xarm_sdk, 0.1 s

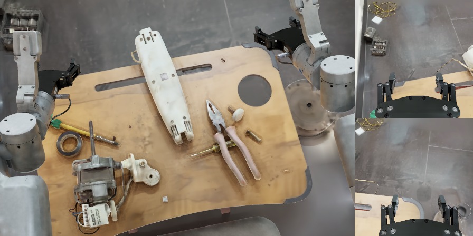R 559 -250 134, 79 8 -61, 11 -99 0, 69. L 560 227 135, 79 -13 -60, -16 -99 0, 69. Camera 145 47 991, 28 -6 -96, -19 -98 0
right.set_servo_cartesian([558.7, -250.0, 133.5, 179.7, -52.6, 6.4])
right.set_gripper_position(850)
left.set_servo_cartesian([560.0, 226.8, 135.3, 180.0, -53.2, -9.3])
left.set_gripper_position(850)

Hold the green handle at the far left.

left.set_servo_cartesian([558.8, 227.5, 134.1, 179.7, -51.7, -9.0])
left.set_gripper_position(788)
